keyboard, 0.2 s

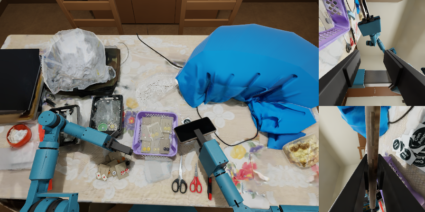R 135 650 162, -33 25 91, 3 97 -26, 10. L -134 615 90, 94 0 -35, 0 -100 0, 39. Camera 766, -3 92 40, 100 3 0

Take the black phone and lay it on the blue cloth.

R> d46 f10 w21 k6 e7 l1 x9 L> d2 r1
